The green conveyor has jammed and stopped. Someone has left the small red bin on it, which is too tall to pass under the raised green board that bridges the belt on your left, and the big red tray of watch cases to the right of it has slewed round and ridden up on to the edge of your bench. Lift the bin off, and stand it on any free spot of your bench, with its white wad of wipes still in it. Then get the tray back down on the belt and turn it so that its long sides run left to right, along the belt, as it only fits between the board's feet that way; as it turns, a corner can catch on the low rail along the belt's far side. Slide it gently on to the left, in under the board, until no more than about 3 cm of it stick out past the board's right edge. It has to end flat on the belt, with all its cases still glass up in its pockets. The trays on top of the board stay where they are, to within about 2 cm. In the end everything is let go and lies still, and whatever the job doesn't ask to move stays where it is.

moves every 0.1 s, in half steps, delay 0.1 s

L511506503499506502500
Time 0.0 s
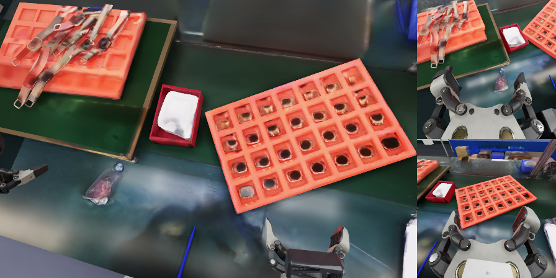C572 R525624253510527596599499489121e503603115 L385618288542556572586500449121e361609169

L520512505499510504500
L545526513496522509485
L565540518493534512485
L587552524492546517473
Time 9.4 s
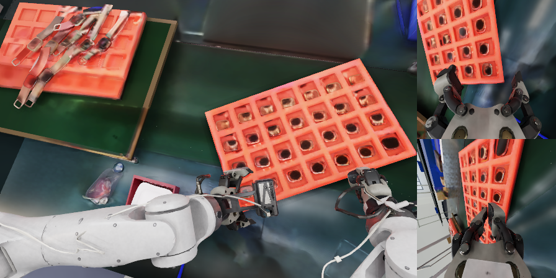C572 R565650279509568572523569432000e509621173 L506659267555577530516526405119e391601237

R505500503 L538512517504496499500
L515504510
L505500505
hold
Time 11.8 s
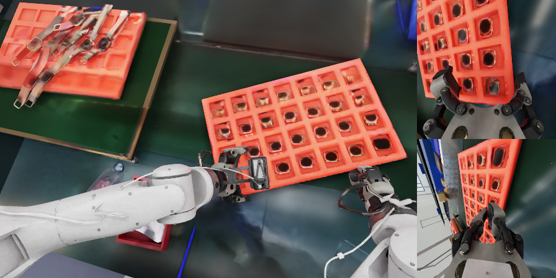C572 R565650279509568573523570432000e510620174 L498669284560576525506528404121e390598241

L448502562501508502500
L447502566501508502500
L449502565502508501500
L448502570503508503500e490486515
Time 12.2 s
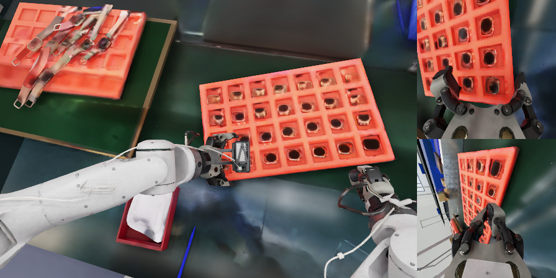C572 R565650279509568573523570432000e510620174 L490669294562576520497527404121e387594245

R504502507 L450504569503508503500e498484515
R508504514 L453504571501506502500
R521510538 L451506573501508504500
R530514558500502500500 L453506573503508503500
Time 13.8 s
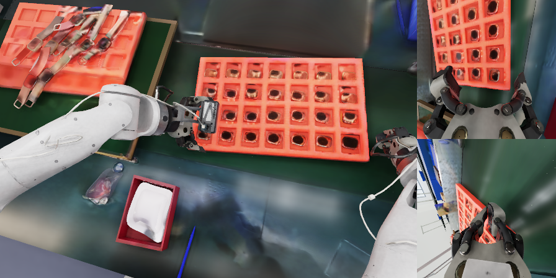C572 R591665304512568572520569431000e532603202 L478657310563576514486529405121e381586252

hold
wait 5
R500504500 L492496502501498502500
R499510498 L482492503503496503500
R501524496 L461482510509492504482
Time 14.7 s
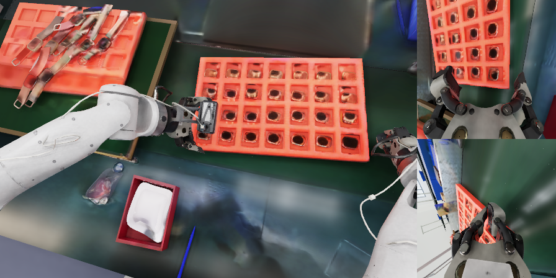C572 R592666304512568572520569431000e533602202 L475656310561577517488530405118e376586251

R502534493 L443476513512488505482
R498536492500498500500 L426468516514484507470
R492534494 L419464515516482506480
R479524497 L413470517519482507470
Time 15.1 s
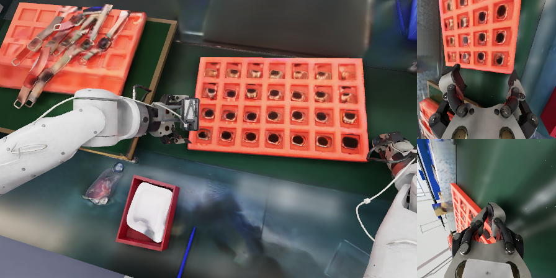C572 R591672303512568572521570431000e532603202 L460650314554578532497540408084e363585248

R467514499 L411476516519482507479
R452506500501498502500 L409488516519482509468
R442506499499496502500 L405496517519480509478e443504464
R426508503499492502500 L405502517519480509467e448506460
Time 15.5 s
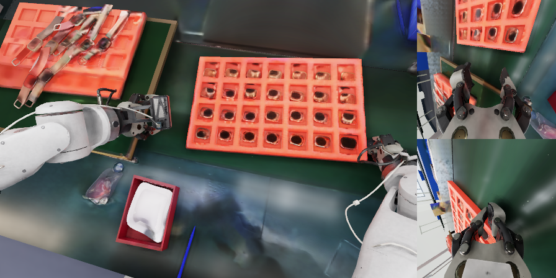C572 R586673302513568572521569431000e528606200 L443647318545575548506551414050e351583244

R422506504501492502500 L405506517519480509478
R422506502501492502500 L409506516517480510469
R422506502499492502500 L413506515517482508479
R422504502499492502500 L433504512514486507479
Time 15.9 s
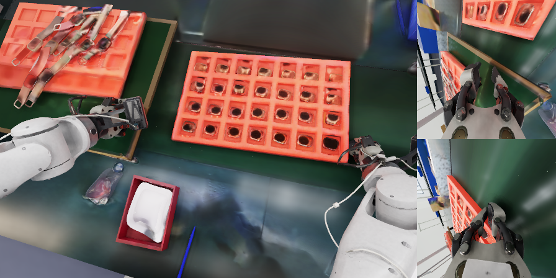C572 R572673302510568572523569432000e519612195 L423648322531570564514564424007e342583237

R420504503501492502500 L448506508510490506489
R422504502501494502500 L476502502505494503500
R422504504501494502500 L490502501
R422504509501492502500
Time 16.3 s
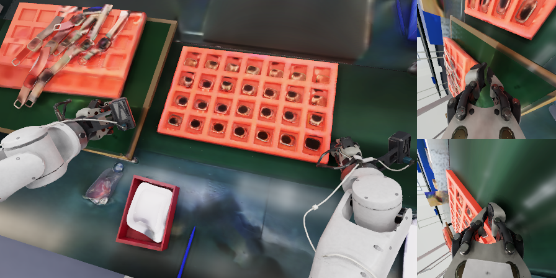C572 R562673302508568573524569432000e513614193 L418649322527569568516566427000e339582235

R422504511499492502500
R423504513499494502500
R421502515501494502500
R419504515501492502500
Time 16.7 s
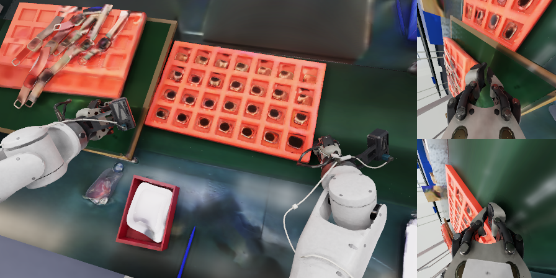C572 R549673304507568573527569433000e506616192 L418649323527568568516566427000e339582235

R420504517501492502500
R422502517499492502500
R415502517499492504500
R413502517501492504500
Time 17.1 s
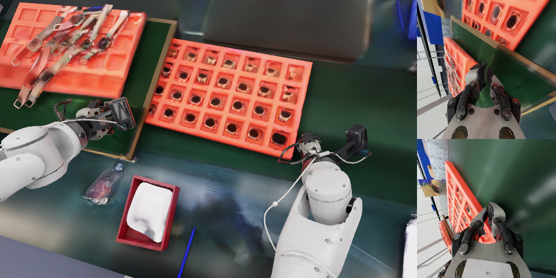C572 R538673307505568573528569433000e500616192 L418649323527568568516566427000e339582235

R418502518501492502500
R418502518499492502500
R416500518499490504500
R418500518501492504500
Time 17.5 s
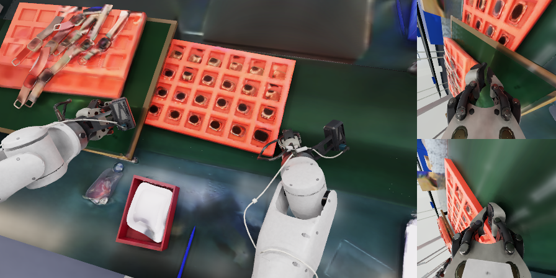C572 R526673310502568573530569434000e496615192 L418649323527568568516566427000e339582235

R422500517501492502500
R419500515501492502500e489500497
R417500516501492504500e493500498
R421500515501490502500
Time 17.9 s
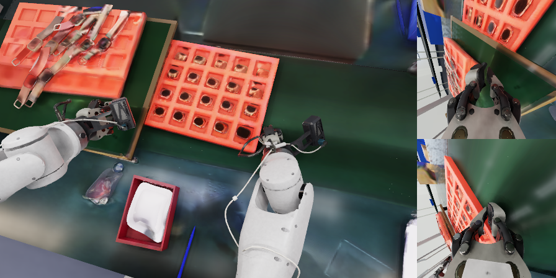C572 R515674312500568573532569435000e493615192 L418649323527568568516566427000e339582235

R427500515501492502500
R420500517499492502500
R413498517499492502500
R413498515501492504500e489496505
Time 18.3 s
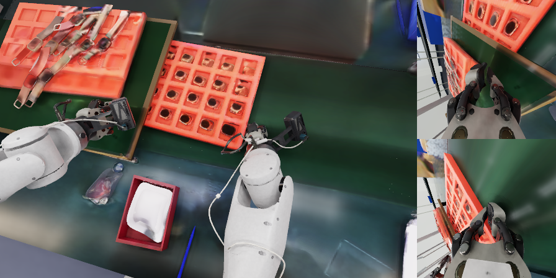C572 R504674315499568573534569436000e490614193 L418649323527568568516566427000e339582235

R415498517501492504500e495496505
R424498516500492500500
R427496515500492500500
R417498514501490504500
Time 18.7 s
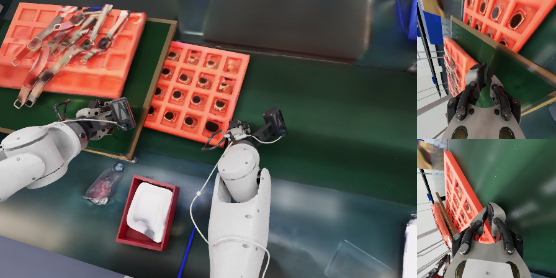C572 R492674318497568573536569437000e488613195 L418649323527568568516566427000e339582235

R415496515501492504500
R419496515499492502500e494490516
R417496516499492502500e499490519
R433494514502492499500
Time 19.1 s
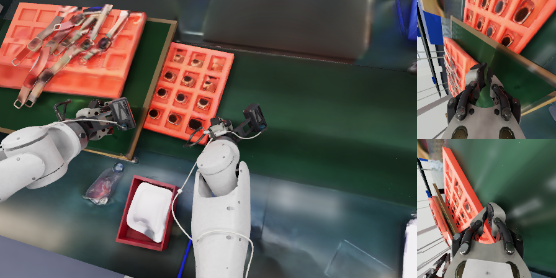C572 R481674321494569572537569438000e486611198 L418649323527568568516566427000e340582235

R447494512502494501500
R464486504501494504500 L508502500
R483478498501494504500 L519502501
R529462486502498499514e532522473 L548504502
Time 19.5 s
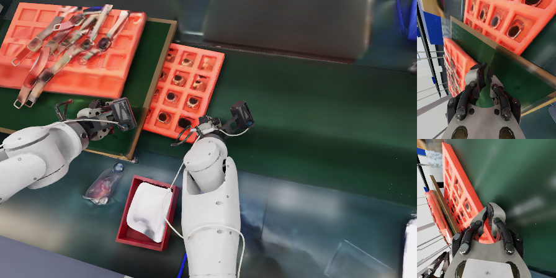C572 R476673321492569572538569439000e487611197 L419650322527569568516566427000e342584236

R566454474501500496509e549532458 L573504503
R598454455502500491528 L602506502e576546519
R605454445502500491522 L615510504e593550521
R611454437501502489537 L625514502
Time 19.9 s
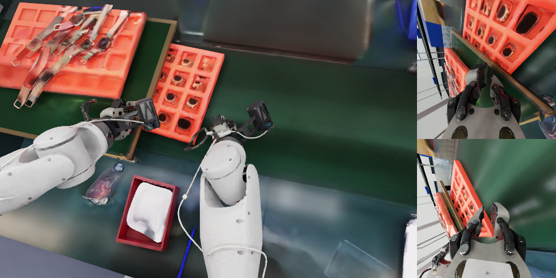C572 R494662312494569573540568439032e498617187 L440652323527568568516566427000e358591240

R611456437501502489526 L621518503
R613454436502502491538 L619522505
R617456435499504490526 L617528504
R615454434499504490538e544506447 L615534502
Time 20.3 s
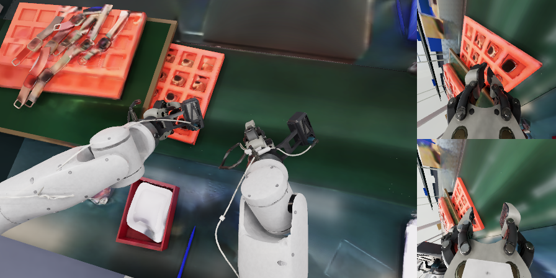C572 R516653300499569573544566438078e509620176 L464658323527568568516566427000e380596243

R611454435501502489526e538502450 L611536503
R600458442502502493537 L590532505
R592464448500502492525 L574526505e596494487
R563474464500502494515 L543514505e561496488
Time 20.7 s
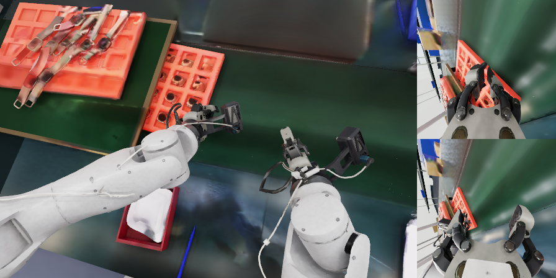C572 R533646290503568573546564438117e515620169 L480664324528568568516567427000e396596242

R539484477e501500489 L523508500
R515494488e491502496 L505502505
R505498497 L501496504
L499494504
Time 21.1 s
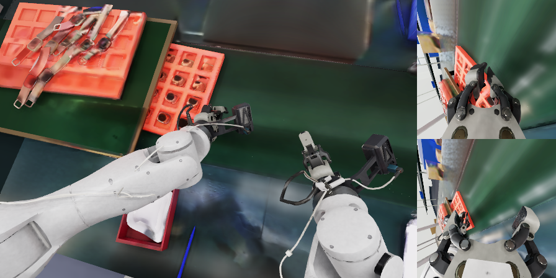C572 R538644287504568573547563438119e517620167 L483665323527568568516566427000e403595241

L499494504
L499496504
L499496504
L499496502
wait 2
